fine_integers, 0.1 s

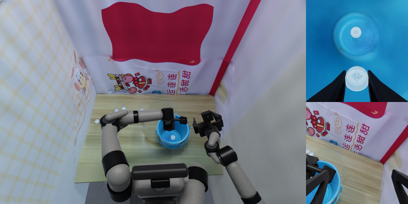R 281 -246 429, 93 6 -35, 17 -94 29, 89. L 340 -100 179, -2 -13 -99, -100 4 1, 31. Camera -106 23 1179, 54 -2 -84, -5 -100 -1
28066,-24621,42876,24317,4660,16956,8922,34032,-9981,17887,21066,-21892,1172,3055

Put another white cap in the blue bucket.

28066,-24621,42876,24317,4660,16956,8923,34129,-10428,14716,20956,-22043,1399,1984
